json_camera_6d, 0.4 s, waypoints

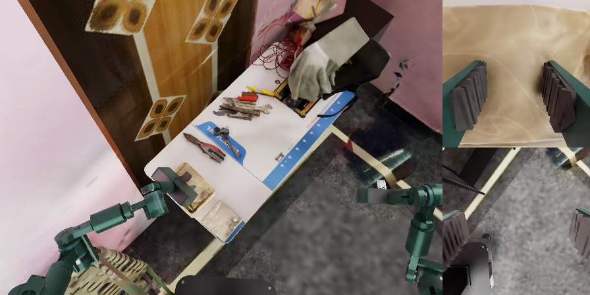R 502 169 1243, 0 15 99, 100 7 -1, 80. L -123 139 1395, 31 5 95, 73 63 -27, 40. Camera 1430, 2 -40 -92
{"right": {"position": [0.502, 0.169, 1.243], "rotation": [0.071, -0.986, 0.148, 0.997, 0.070, -0.008], "gripper": 0.080}, "left": {"position": [-0.123, 0.139, 1.395], "rotation": [0.614, -0.773, -0.158, 0.726, 0.632, -0.272], "gripper": 0.040}}

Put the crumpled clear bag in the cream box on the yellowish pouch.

{"right": {"position": [0.502, 0.170, 1.243], "rotation": [0.071, -0.987, 0.147, 0.997, 0.070, -0.007], "gripper": 0.080}, "left": {"position": [-0.126, 0.145, 1.402], "rotation": [0.617, -0.772, -0.152, 0.726, 0.633, -0.269], "gripper": 0.000}}
